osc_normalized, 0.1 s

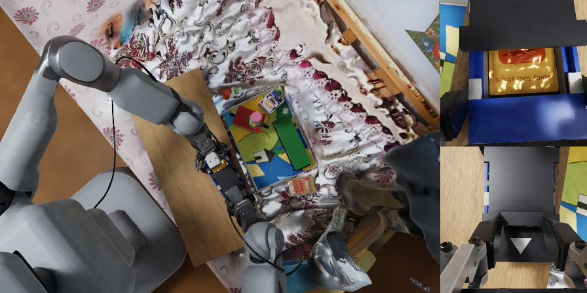R 404 -131 176, 7 42 -91, 99 -12 2, 40. L 415 -36 106, -6 -52 -85, -99 11 1, 88. Camera 438 -45 1390, 2 5 -100, 78 -63 -1

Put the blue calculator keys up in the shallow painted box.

[-0.004, 0.012, -0.007, -0.001, 0.009, 0.012, 1.00, 0.000, 0.000, 0.000, 0.000, 0.000, 0.000, 0.05]
